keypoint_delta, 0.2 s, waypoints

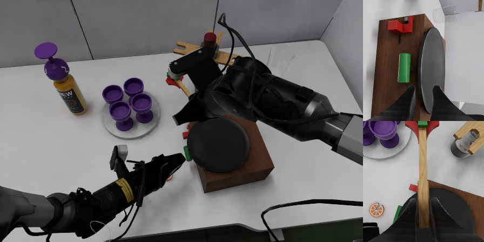R 37 473 318, -21 87 45, 86 -5 51, 11. L -11 579 239, 74 33 59, 32 -94 13, 16. Camera 694, 0 86 51, 100 0 0

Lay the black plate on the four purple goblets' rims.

R500500500509499505491501495 L508504493499495502499504497
